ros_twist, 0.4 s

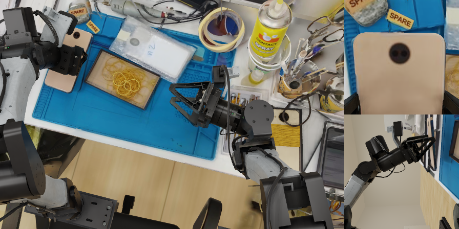R 286 40 163, 15 99 -1, -2 -1 -100, 98. L 355 323 69, 46 -17 -87, -14 -98 12, 75. Camera 57 -7 1053, 20 5 -98, 24 -97 0

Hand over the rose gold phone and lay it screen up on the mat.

right_twist: {linear: {x: 0.000, y: 0.000, z: 0.000}, angular: {x: 0.00, y: 0.00, z: 0.00}}
right_gripper: {position: 0.098}
left_twist: {linear: {x: -0.017, y: -0.115, z: 0.063}, angular: {x: -0.94, y: -0.36, z: 0.40}}
left_gripper: {position: 0.060}
